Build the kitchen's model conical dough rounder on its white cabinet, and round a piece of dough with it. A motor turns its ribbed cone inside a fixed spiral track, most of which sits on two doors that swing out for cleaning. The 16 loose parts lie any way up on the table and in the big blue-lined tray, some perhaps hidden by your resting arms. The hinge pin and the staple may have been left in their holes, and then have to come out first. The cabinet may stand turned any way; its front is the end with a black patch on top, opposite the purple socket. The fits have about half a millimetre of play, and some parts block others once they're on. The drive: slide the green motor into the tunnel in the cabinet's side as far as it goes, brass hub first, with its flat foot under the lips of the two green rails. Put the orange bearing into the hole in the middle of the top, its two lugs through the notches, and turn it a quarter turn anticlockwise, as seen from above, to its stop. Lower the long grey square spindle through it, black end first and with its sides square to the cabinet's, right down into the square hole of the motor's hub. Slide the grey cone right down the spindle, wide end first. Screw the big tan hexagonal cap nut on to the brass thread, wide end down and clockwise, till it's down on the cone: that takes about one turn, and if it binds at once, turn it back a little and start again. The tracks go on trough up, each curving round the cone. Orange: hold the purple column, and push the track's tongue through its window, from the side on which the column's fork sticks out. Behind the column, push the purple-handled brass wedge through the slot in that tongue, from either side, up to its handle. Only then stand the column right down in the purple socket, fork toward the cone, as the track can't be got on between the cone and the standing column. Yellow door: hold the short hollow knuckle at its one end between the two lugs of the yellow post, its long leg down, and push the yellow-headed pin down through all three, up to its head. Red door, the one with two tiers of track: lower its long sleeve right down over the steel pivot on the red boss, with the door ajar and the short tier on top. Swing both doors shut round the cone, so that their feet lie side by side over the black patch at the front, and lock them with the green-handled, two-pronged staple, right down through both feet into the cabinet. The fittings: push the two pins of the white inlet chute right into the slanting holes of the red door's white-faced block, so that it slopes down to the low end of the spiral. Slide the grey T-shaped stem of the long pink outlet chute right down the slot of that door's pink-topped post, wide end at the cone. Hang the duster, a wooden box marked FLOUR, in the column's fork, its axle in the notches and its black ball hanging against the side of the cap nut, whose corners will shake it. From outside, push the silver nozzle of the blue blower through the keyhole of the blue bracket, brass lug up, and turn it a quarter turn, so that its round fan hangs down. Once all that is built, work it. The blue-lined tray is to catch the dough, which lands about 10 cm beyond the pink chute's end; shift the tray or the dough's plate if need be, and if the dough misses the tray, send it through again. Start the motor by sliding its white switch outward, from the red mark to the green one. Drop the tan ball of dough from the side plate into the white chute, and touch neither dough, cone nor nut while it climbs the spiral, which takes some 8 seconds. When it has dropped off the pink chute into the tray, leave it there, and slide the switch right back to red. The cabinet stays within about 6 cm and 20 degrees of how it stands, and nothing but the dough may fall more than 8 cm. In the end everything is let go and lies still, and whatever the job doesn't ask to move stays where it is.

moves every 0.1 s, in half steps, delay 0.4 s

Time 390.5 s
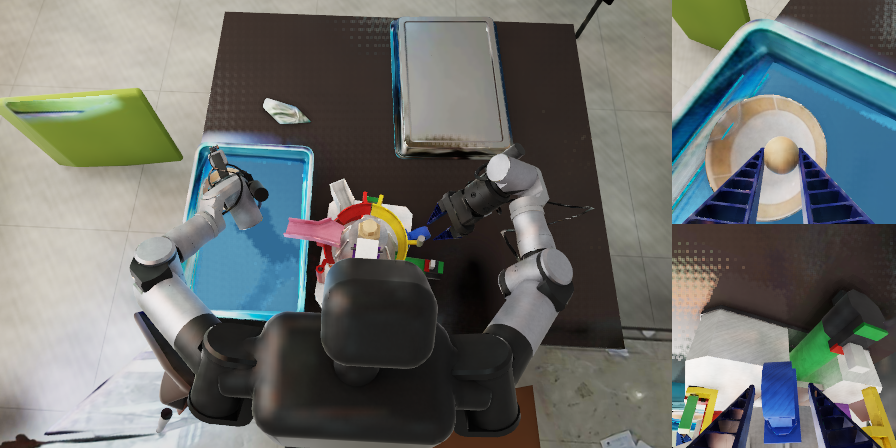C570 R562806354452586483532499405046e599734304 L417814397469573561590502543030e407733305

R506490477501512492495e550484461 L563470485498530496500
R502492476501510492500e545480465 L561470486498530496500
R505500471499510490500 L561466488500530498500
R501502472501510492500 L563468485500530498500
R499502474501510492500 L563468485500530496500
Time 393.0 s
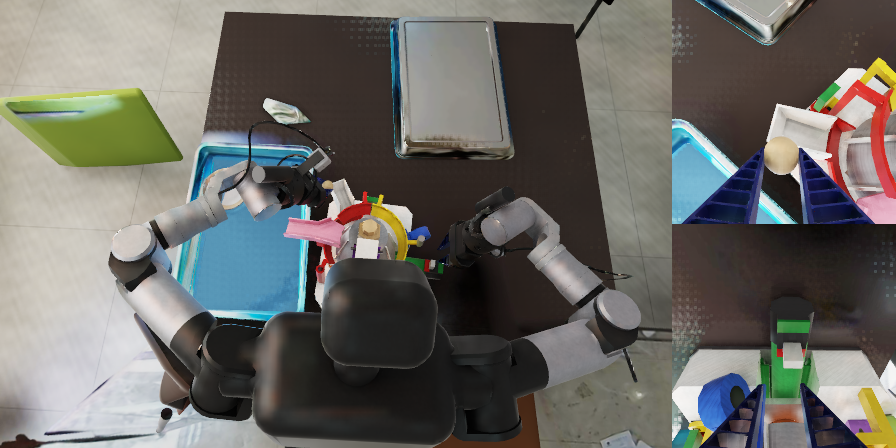C570 R565804335472596502492499400033e622725280 L492781376556573540560497420030e404717308

R500502496500502500500 L510496503502504500500
R500504496500504498500 L512498501502506500500
R500504496 L514496499502508500500
L508498501
R498502498 L508498501500502500500
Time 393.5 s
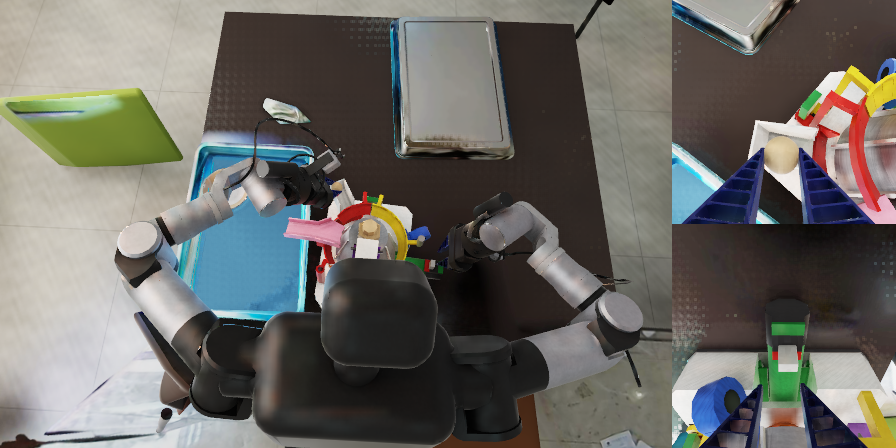C570 R565805334473596503490500400033e623724278 L498780375560572535552498415030e406718309

R498502496500502500500 L510498501502504500500
R498504496 L512498499502506500500
R500504496502502500500 L510498499502506498500
L506498501
L502498504
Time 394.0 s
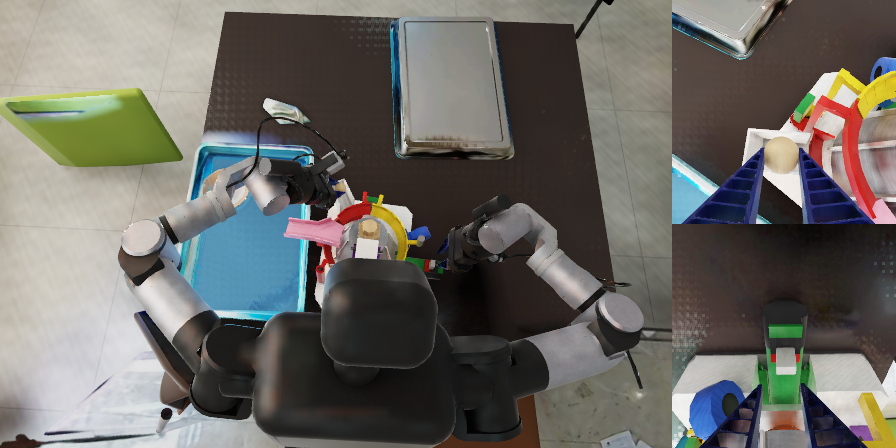C570 R565806333474597503488500401033e623724278 L500780374562572533548499412030e408718310

hold
hold
L493486489502496502500
L485474475502492502500
L480470458502492504500
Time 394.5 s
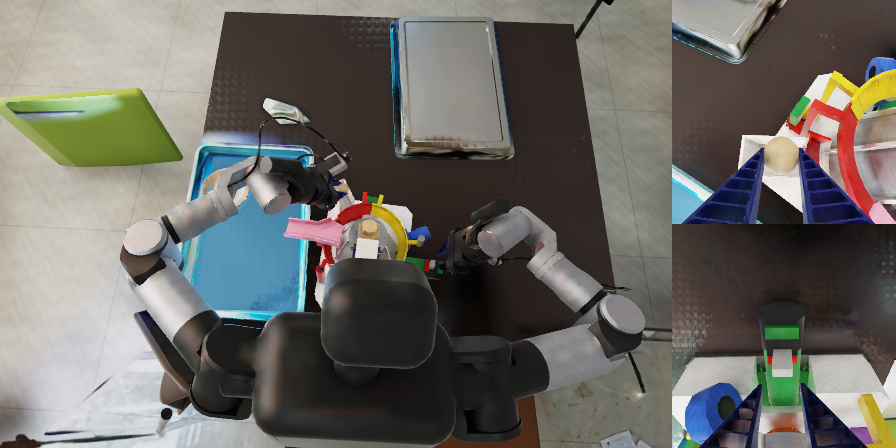C570 R565807333475597504487501401033e623724277 L502780374563571532545500411030e408718310

L476472446502492504500
L476476440500494502500
L474484438
L474490438496500498500
L476492438492500497500
L475496436488502497500
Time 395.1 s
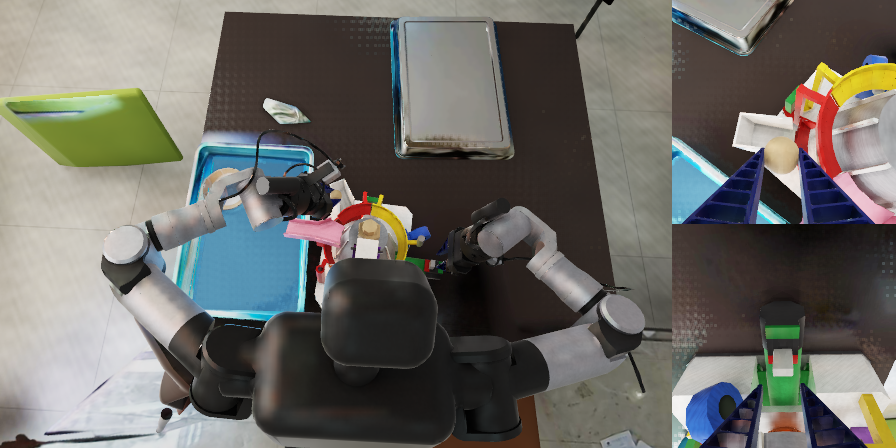C570 R565807333475597504487501401033e623724277 L496774365559572537552502415030e401712305

L477498436486504497500
L481502436481508496500e478490466
L483504435478510496500e483494472
L485506437476506496500
L489506437474506499500
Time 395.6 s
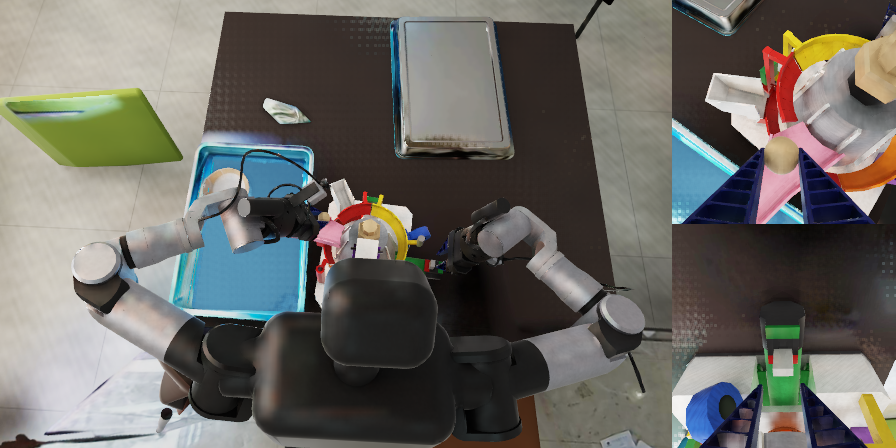C570 R565807333475597504487501401033e623724277 L490772350559573533552496415030e393706296

L493510434472502501500
L496512438470496503500
L499522436471490507500
L504530439473486509500
L506540445475482511500
